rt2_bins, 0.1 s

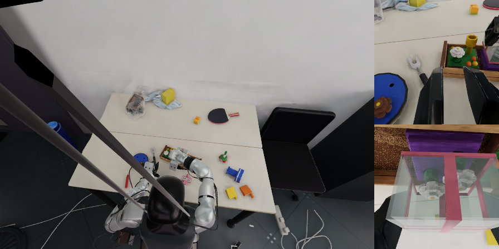R 381 -3 65, 48 -14 -86, 28 96 0, 70. L 297 132 106, 95 -18 -26, -19 -98 0, 22. Camera -119 -57 1012, 62 3 -79, 8 -100 3

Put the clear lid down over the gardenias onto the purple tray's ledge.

0 128 128 125 128 128 128 59 128 128 128 128 128 128 191
